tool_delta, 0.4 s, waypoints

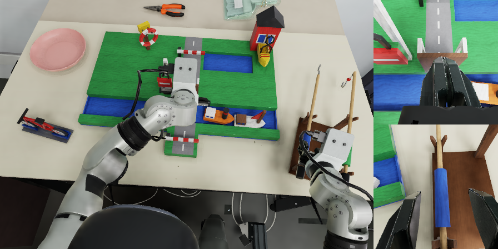R 319 565 201, 28 59 76, 94 1 -35, 47. L 0 524 353, 7 63 77, 100 0 -9, 0. Camera 660, 0 91 42, 100 0 0

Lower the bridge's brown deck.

R484496541500487500501 L495499529500500500500
